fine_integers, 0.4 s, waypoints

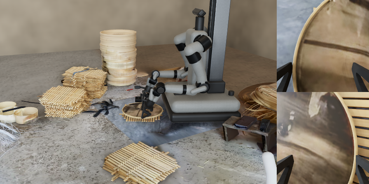R 410 -116 60, 42 34 -84, 10 -94 -33, 90. L 424 108 65, 48 -23 -85, -7 -97 23, 90. Base. Camera 553 1965 908, -5 -94 -34, -100 5 0
40969,-11595,6042,-27167,-335,-6326,9000,42368,10751,6515,28110,-98,7256,9000,0,0,0

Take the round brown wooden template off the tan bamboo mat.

42928,-1919,6378,-27046,-1392,-6080,8927,42206,20472,6629,28197,958,7251,8913,0,0,7
